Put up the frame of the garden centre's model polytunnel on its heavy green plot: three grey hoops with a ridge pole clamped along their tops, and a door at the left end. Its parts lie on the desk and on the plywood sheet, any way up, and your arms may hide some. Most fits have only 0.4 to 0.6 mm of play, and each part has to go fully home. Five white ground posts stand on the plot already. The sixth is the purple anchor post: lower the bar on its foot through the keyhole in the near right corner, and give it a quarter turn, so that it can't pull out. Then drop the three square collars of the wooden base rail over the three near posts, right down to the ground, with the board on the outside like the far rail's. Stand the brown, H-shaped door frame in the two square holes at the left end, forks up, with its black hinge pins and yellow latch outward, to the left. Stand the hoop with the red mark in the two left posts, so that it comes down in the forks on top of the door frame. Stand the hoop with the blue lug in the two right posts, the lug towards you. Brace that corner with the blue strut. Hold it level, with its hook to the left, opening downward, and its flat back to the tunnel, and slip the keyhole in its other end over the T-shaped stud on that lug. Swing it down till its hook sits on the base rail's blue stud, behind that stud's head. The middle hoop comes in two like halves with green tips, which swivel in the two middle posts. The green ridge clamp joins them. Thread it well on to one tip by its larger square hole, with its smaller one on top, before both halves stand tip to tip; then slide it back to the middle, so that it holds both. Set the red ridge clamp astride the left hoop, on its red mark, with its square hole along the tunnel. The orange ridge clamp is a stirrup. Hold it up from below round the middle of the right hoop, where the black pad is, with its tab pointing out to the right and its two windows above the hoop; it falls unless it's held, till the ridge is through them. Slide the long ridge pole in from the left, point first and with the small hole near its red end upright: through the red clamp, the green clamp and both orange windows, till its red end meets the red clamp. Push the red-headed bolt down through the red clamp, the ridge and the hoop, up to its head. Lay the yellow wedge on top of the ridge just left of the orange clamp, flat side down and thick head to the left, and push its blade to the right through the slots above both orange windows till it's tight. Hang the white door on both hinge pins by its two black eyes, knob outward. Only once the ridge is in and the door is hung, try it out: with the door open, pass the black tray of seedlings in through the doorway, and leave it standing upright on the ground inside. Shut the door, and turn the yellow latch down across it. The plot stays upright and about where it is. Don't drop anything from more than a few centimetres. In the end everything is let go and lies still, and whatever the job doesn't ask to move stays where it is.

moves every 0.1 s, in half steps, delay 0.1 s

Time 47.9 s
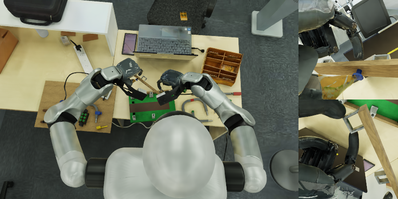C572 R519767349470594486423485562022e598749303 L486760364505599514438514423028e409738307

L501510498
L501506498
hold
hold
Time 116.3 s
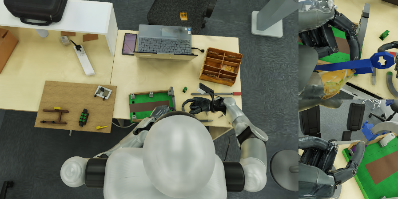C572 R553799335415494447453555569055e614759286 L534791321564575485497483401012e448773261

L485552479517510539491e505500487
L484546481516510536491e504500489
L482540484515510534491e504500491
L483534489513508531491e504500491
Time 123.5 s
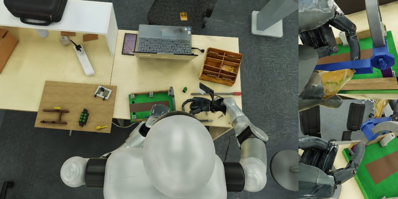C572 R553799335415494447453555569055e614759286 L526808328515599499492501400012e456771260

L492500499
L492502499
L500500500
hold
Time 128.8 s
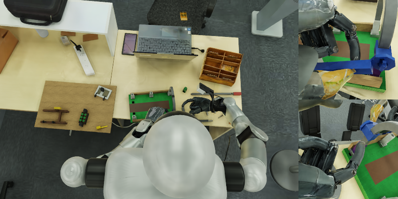C572 R553799335415494447453555569056e614759286 L526811328551586500497501400012e449773258

hold
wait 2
L498502499498498499491
L498502499496498500491
L499502497497498497491
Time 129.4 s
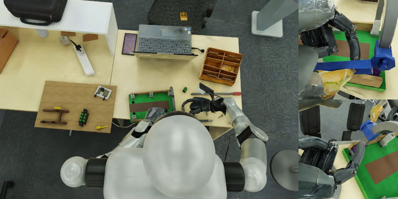C572 R553799335415494447453555569056e614759286 L526811327552585499497501400012e449773258

L500502500500498494491
L500504500500500494491
L500504500498500493491e489500511
L501504498498500493491e487500512
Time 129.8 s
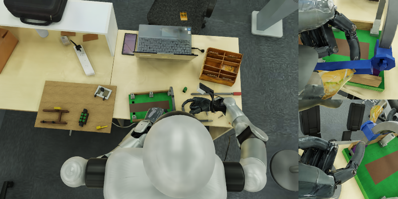C572 R553799335415494447453555569056e614759286 L526811327556583500498501400012e448773258

L500504500502500494491
L500504500500500494491
L501506498498500493491
L500506500500500494491
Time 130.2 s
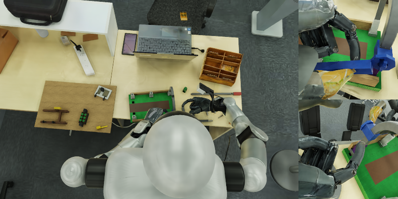C572 R553799335415494447453555569056e614759286 L526812327560580500498501400012e447773259

L500506500500500494491e492500510
L501504498498500493491e489500511
L500500500500500500491
L500500500500500500491
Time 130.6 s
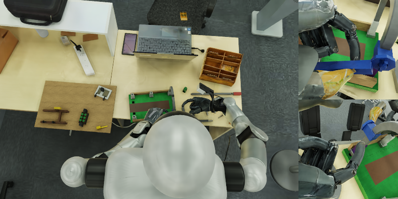C572 R553799335415494447453555569056e614759286 L527811328564577501499503400012e446773260

hold
hold
hold
hold
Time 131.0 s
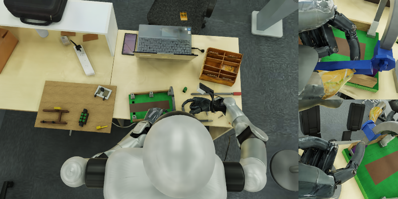C572 R553799335415494447453555569056e614759286 L526811328564577502499503400012e446773260

L501500498500500500507
hold
hold
hold
hold
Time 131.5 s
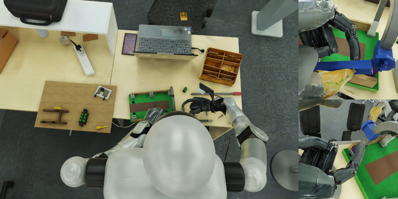C572 R553799335415494447453555569056e614759286 L526811328564577502499503400012e446773260

L500500500500500500514
hold
L500500500500500500494
L500500500500500500491
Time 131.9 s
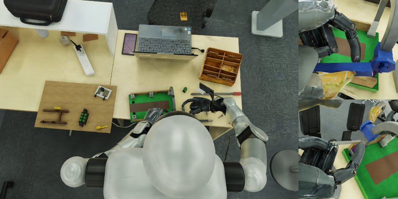C572 R553799335415494447453555569056e614759286 L526811328564577502499503400016e446773260

hold
hold
hold
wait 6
L500500500500500500520
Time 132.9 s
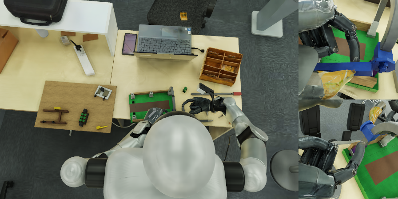C572 R553799335415494447453555569056e614759286 L526811328564577502499503400013e446773260

L500500500500500500520
L500500500500500500512
hold
hold
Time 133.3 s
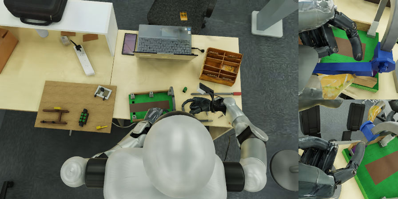C572 R553799335415494447453555569056e614759286 L526811328564577502499503400025e446773260

hold
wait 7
R518514492514500480471 L498498499
R534526485529500460471 L496496500
R545532479533500451487 L494494500
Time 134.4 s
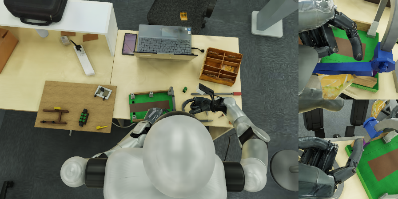C572 R554800335415506448459554574037e617758284 L526811328564577502499503400025e446773260

R544532476533498451500 L494494500
R544532476534498451500 L494494500
R543530478534498451500 L493494502e486500509
R542530476534498453500 L493494502e483500510
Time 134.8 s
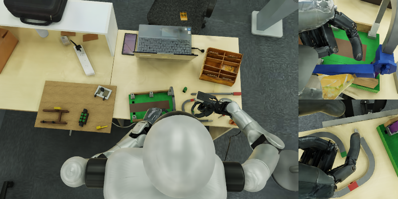C572 R563807332426549455477545586029e628755276 L525810327564577501499502400025e444773260

R540532475534500453500 L491492505
R540534475532500452500 L492488503
R538532474532498452500 L491488501
R540532475533498451500 L491488501
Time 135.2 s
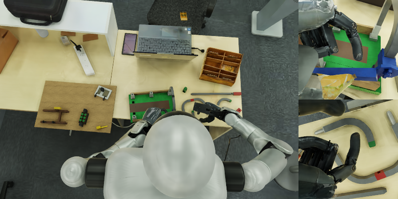C572 R572814328449581472490527596029e634753269 L524808328564577502499503400025e442773261

R538532474532500452500 L489490500
R538534474534500453500 L488490502
R538534474534498453500 L488490502
R519522480517498474500 L493494502
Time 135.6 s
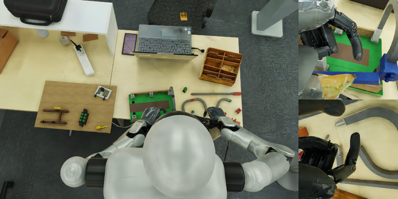C572 R580820325483599496494503600029e636754264 L522806328564577502499503400025e440773260

R502516479e481526460
R500502496e493508486
hold
hold
